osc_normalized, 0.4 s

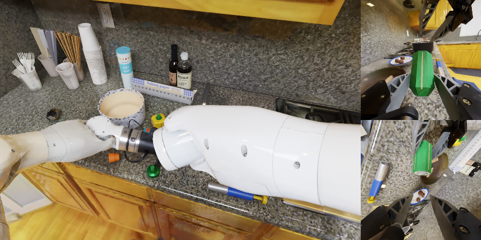R 482 -28 174, 63 -16 -76, 73 46 51, 36. L 492 49 89, 10 -97 -20, -99 -9 -7, 46. Camera 87 -15 668, 68 15 -72, 21 -98 0

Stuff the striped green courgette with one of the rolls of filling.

[-0.002, 0.000, 0.000, 0.004, 0.003, -0.002, -0.03, 0.000, 0.000, 0.000, 0.000, 0.000, 0.000, 0.98]
